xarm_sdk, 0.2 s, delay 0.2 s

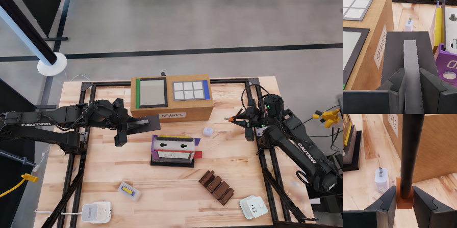R 82 -286 127, 22 84 -49, 97 -25 0, 16. L 40 148 223, 12 -81 -58, -99 -15 0, 14. Camera -291 9 1034, 41 -1 -91, -3 -100 -1
right.set_servo_cartesian([82.1, -286.4, 127.5, -179.7, -60.7, 75.2])
right.set_gripper_position(168)
left.set_servo_cartesian([39.7, 147.8, 223.4, -179.5, -54.8, -82.0])
left.set_gripper_position(146)

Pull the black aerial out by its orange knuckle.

right.set_servo_cartesian([102.9, -289.9, 115.5, -180.5, -60.7, 75.4])
right.set_gripper_position(0)
left.set_servo_cartesian([45.9, 155.4, 199.7, -179.7, -55.3, -81.2])
left.set_gripper_position(0)
